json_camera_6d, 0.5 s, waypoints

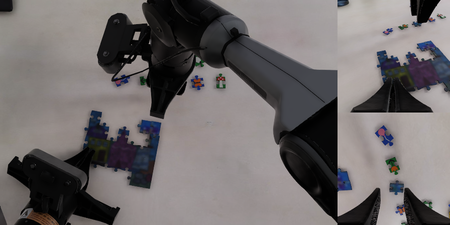R -1 -51 859, -5 30 95, 25 -92 31, 30. L -121 67 834, 34 -58 74, 90 43 -8, 2. Camera 831, 6 -31 -95
{"right": {"position": [-0.001, -0.051, 0.859], "rotation": [-0.967, -0.254, 0.030, 0.250, -0.918, 0.307], "gripper": 0.030}, "left": {"position": [-0.121, 0.067, 0.834], "rotation": [0.276, -0.691, -0.668, 0.897, 0.434, -0.079], "gripper": 0.002}}

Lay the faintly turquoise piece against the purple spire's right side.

{"right": {"position": [0.002, -0.051, 0.869], "rotation": [-0.953, -0.299, 0.042, 0.297, -0.903, 0.312], "gripper": 0.030}, "left": {"position": [-0.122, 0.068, 0.836], "rotation": [0.282, -0.696, -0.660, 0.896, 0.438, -0.079], "gripper": 0.001}}
